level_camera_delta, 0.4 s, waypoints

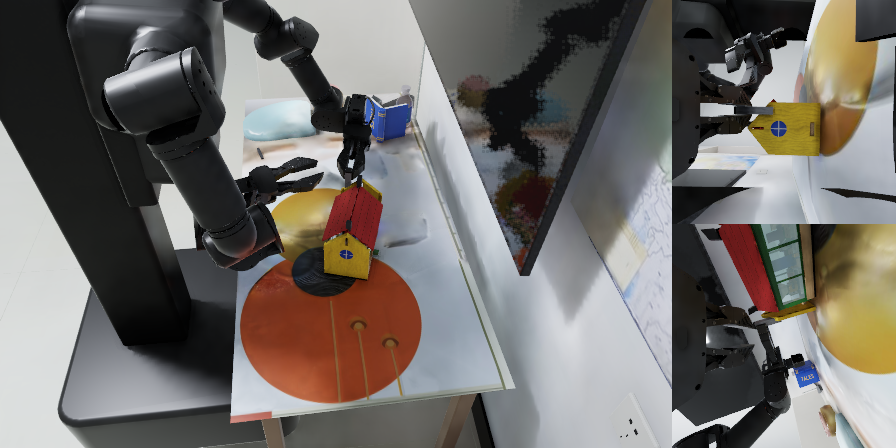R -53 848 1030, 88 7 48, -43 -34 84, 33. L 34 871 1049, -18 7 -98, 98 1 -18, 16. Camera 1032, 0 71 70, 100 0 0

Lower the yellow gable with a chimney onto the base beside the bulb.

R500500500500500500501 L499501496500501500484
